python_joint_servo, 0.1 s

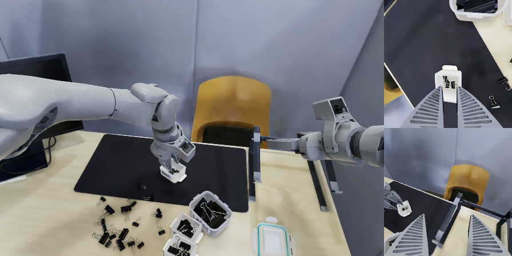R joints -49 -73 -14 -123 113 -64 -32, 595 -211 290, 70 32 -64, 42 -91 0, 88. L joints -20 25 127 -78 -20 13 -50, 656 112 79, 27 -5 -96, -80 54 -25, 27. Camera 20 12 800, 76 5 -65, 9 -100 3
right.servo_j([-0.849, -1.271, -0.241, -2.142, 1.964, -1.117, -0.560])
right.gripper.move(0.088)
left.servo_j([-0.349, 0.433, 2.220, -1.367, -0.358, 0.234, -0.865])
left.gripper.move(0.027)

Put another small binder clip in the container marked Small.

right.gripper.move(0.090)
left.servo_j([-0.353, 0.435, 2.218, -1.369, -0.362, 0.239, -0.863])
left.gripper.move(0.028)
